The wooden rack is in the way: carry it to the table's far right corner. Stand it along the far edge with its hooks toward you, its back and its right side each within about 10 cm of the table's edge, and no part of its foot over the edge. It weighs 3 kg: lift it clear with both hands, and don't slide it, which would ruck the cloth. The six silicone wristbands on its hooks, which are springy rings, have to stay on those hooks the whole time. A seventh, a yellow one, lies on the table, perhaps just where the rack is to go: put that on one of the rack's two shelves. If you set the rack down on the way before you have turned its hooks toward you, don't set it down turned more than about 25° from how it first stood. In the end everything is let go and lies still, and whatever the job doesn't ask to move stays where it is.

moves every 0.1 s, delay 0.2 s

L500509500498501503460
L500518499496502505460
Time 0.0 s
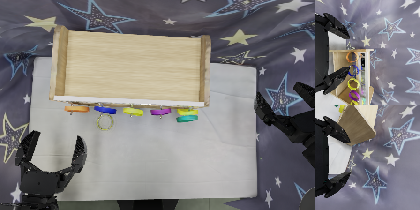C586 R583629274480558579597499525105e577617153 L440631244511529595599500488105e425575108

L501539499491503509460e471512514
L502556498487503512460e466520520
L506566498485504510463
L506568499484502508474
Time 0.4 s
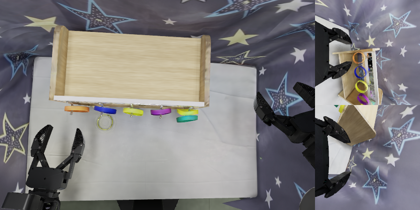C586 R583629274480558579597499525105e577617153 L440646243510542590598511484061e420580112

L505569502483501505485
L505568504482501501494
L504565506482501497500e496540535
L503561507483501494500e495537538
